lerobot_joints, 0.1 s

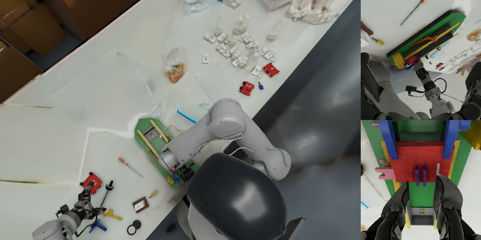R joints 49 -98 -48 -106 -56 -41 -5, 301 2 115, 0 0 -100, 14 99 0, 33. L joints -47 -18 45 -87 -75 50 -54, 441 342 253, 17 -54 -83, 79 -43 44, 119. Camera 209 44 1186, 20 -22 -95, -74 -68 0
{"right_j1.pos": 49.4, "right_j2.pos": -97.5, "right_j3.pos": -48.1, "right_j4.pos": -106.2, "right_j5.pos": -55.7, "right_j6.pos": -40.6, "right_j7.pos": -5.4, "right_grip.pos": 28, "left_j1.pos": -47.1, "left_j2.pos": -18.2, "left_j3.pos": 45.1, "left_j4.pos": -87.0, "left_j5.pos": -75.5, "left_j6.pos": 49.7, "left_j7.pos": -54.1, "left_grip.pos": 99}

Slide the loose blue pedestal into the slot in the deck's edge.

{"right_j1.pos": 53.4, "right_j2.pos": -96.9, "right_j3.pos": -47.5, "right_j4.pos": -107.0, "right_j5.pos": -55.6, "right_j6.pos": -41.6, "right_j7.pos": -8.3, "right_grip.pos": 29, "left_j1.pos": -47.1, "left_j2.pos": -18.2, "left_j3.pos": 45.1, "left_j4.pos": -87.0, "left_j5.pos": -75.5, "left_j6.pos": 49.7, "left_j7.pos": -54.1, "left_grip.pos": 99}
